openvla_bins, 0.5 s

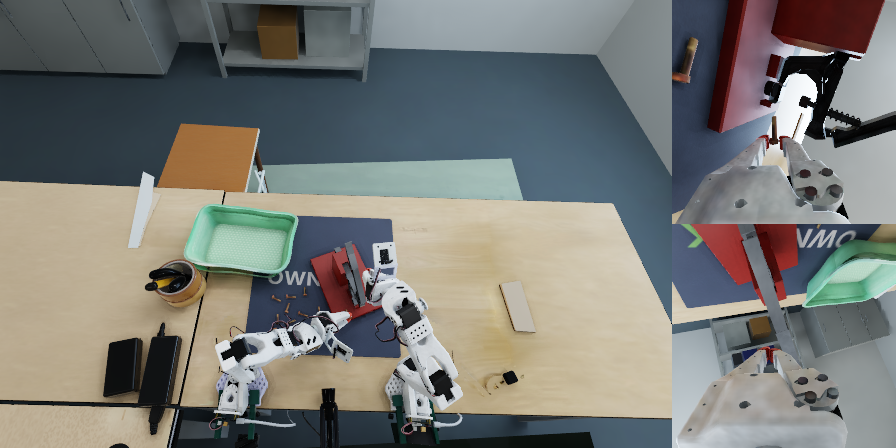R 56 103 726, -40 -33 85, -91 6 -40, 0. L 28 215 818, 82 -19 54, 20 -78 -59, 9. Camera 871, 2 -52 -85

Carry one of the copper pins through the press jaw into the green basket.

115 121 131 156 139 78 0 134 116 134 136 136 115 0
